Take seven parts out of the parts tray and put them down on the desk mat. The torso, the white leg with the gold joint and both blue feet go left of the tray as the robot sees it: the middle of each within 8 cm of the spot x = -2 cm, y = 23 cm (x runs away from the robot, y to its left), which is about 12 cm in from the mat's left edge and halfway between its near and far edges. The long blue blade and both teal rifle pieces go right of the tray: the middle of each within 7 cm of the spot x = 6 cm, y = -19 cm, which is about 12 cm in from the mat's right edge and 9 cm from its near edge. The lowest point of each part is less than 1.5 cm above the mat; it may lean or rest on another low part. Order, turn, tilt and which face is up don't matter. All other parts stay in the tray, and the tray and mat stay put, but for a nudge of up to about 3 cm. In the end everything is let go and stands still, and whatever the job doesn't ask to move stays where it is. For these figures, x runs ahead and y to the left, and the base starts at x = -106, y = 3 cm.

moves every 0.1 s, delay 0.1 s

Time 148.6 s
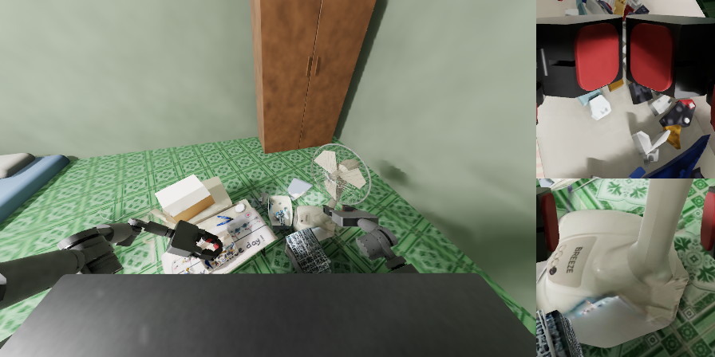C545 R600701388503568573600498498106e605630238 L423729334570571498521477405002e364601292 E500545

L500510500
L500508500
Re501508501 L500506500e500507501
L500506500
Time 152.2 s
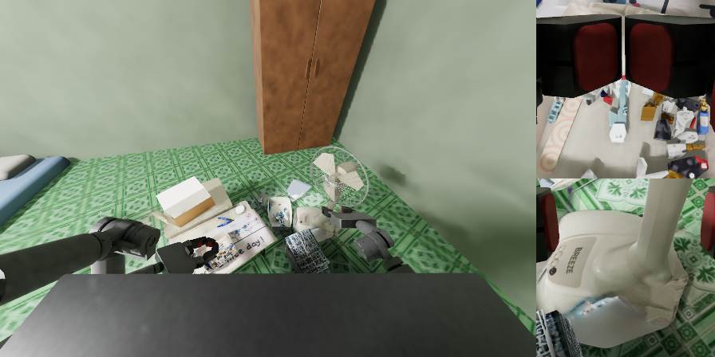C545 R604711389503568573600498498106e607634239 L419726341556560558572499431002e385602300 E500545

L495500502500504500540
L490500504500507500540
L486500504500507500540
L485500503500507500540
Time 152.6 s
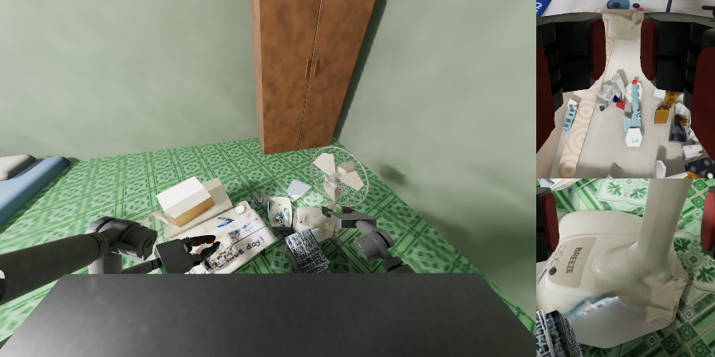C545 R604711389503568573600498498106e607634239 L416725344559559555568500427056e382601300 E500545

L491500501500505500540
L492502502500505500528
L489504504500507500508
L493503501500505500500
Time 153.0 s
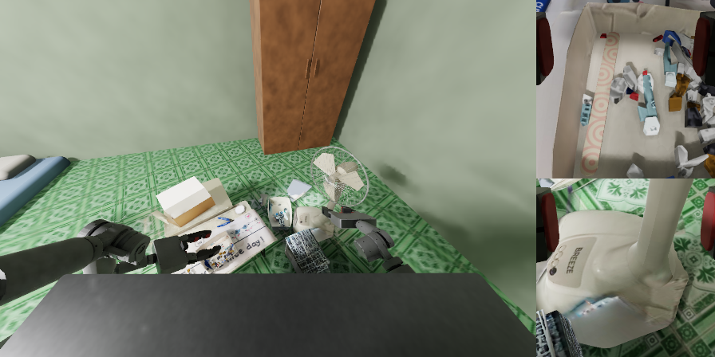C545 R604711389503568573600498498106e607634239 L412726345564559549561500421106e378603298 E500545

L496508499
L499512500
L499513499
L500513499
